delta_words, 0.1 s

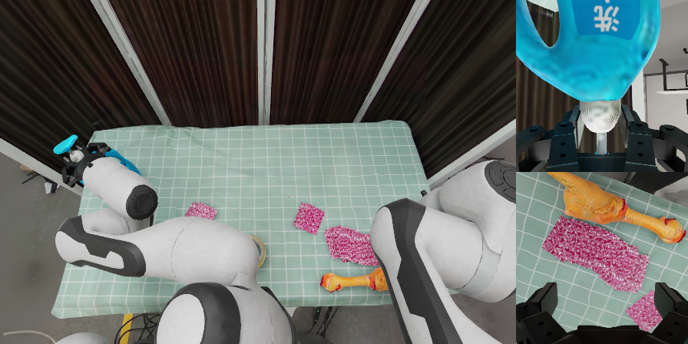R 313 649 135, 0 100 0, -93 0 -36, 85. L -499 635 352, -78 34 53, -56 0 -83, 32. Camera 890, -2 90 43, 100 2 0

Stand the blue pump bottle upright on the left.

R right 0 tipaway 0 open 1 L right 8 down 10 near 5 tipnear 1 tipright 1 close 32
